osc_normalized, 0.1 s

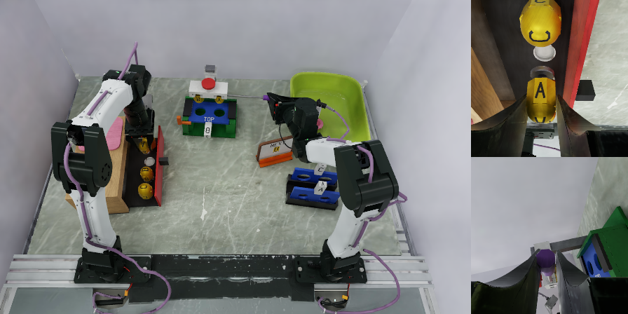R 500 -149 180, 96 20 -21, -22 1 -98, 16. L 352 250 112, 3 1 -100, 7 -100 -1, 30. Camera -178 0 946, 51 -3 -86, -1 -100 4

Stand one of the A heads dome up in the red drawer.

[0.000, 0.000, 0.000, 0.000, 0.000, 0.000, 0.80, -0.001, -0.003, -0.008, 0.000, 0.000, 0.000, 1.00]
